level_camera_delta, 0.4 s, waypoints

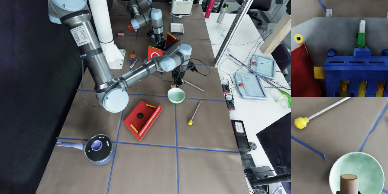R 234 878 719, 1 100 -2, 43 -2 -90, 26. L 141 863 1063, 19 97 -17, 65 0 76, 19. Camera 1024, 1 82 57, 100 -1 0

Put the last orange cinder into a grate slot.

R485466533499516497474 L493454511503504501499
